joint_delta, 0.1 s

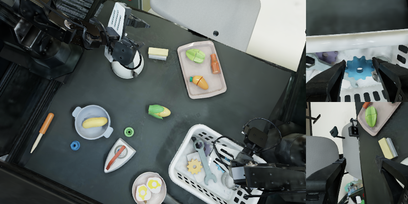R joints -2 -26 50 64 39 -24, -119 -143 204, -55 60 -58, 68 -7 -73, 47. L joints 30 -5 42 -4 62 128, 114 253 73, -12 10 -99, 13 99 8, 44. Camera 151 0 756, -17 -7 -98, -40 92 1

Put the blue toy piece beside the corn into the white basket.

R500500500500500500501 L499501504498500502456
